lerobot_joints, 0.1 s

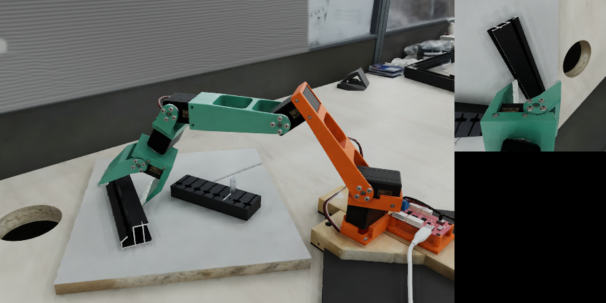R joints 4 33 -39 61 24, 278 -9 42, 48 -6 -88, 86 21 46, 44. Camera 53 400 298, 22 -88 -42, -97 -23 -1
{"j1.pos": 4.5, "j2.pos": 33.1, "j3.pos": -39.0, "j4.pos": 60.8, "j5.pos": 23.7, "grip.pos": 52}

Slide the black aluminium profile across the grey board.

{"j1.pos": 3.9, "j2.pos": 38.3, "j3.pos": -47.6, "j4.pos": 64.4, "j5.pos": 23.6, "grip.pos": 43}
